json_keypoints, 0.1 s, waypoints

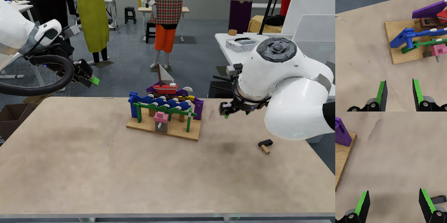R 459 -265 142, 51 -12 -85, 5 -98 18, 75. L 512 255 235, 32 -55 -78, -38 -82 43, 41. Camera -75 5 557, 79 -3 -61, -2 -100 2
{"right": {"points": [396.8, -249.9, 244.0, 456.1, -218.1, 133.8, 460.9, -311.5, 150.5]}, "left": {"points": [474.0, 320.5, 328.0, 500.3, 230.0, 247.8, 523.3, 279.8, 222.0]}}

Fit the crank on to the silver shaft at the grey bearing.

{"right": {"points": [390.1, -269.9, 237.8, 445.2, -235.2, 126.4, 452.3, -328.8, 141.3]}, "left": {"points": [473.4, 320.4, 328.0, 500.4, 230.2, 247.7, 523.2, 279.8, 222.2]}}
